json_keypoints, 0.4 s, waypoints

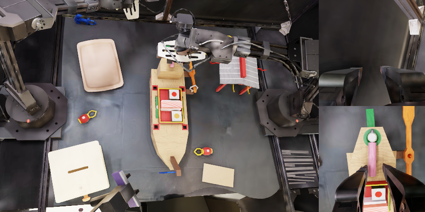R 147 1 155, 27 -1 -96, -1 -100 0, 24. L 429 134 143, 71 -33 -62, -70 -25 -67, 27. Camera -255 197 861, 31 -18 -93, -4 -98 18
{"right": {"points": [113.9, 1.6, 270.0, 147.1, 23.0, 154.5, 146.7, -21.2, 154.7]}, "left": {"points": [343.7, 174.0, 217.3, 412.7, 128.6, 127.1, 445.5, 140.2, 158.5]}}

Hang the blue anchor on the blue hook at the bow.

{"right": {"points": [108.8, -2.4, 290.7, 142.9, 22.4, 176.1, 143.2, -22.9, 175.3]}, "left": {"points": [341.4, 193.6, 202.8, 407.0, 179.9, 100.6, 440.4, 188.1, 131.4]}}
